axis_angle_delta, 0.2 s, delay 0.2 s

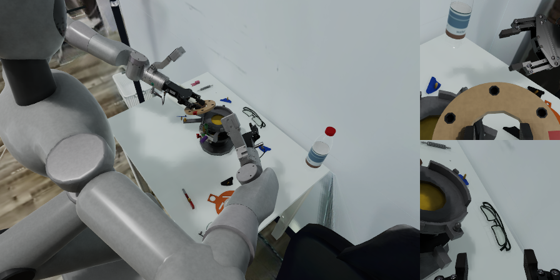R 469 -194 217, 60 74 -31, 76 -41 50, 49. L 411 -17 244, 43 -84 -33, -78 -53 33, 39. Camera 21 -565 878, 39 49 -78, 78 -63 0

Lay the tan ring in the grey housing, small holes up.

right position: -1.9 -3.9 2.1; rotation: 0.32 0.95 0.08 15.2; gripper: 5.0
left position: 4.5 -1.5 -1.7; rotation: 0.97 -0.17 -0.15 17.0; gripper: 7.1
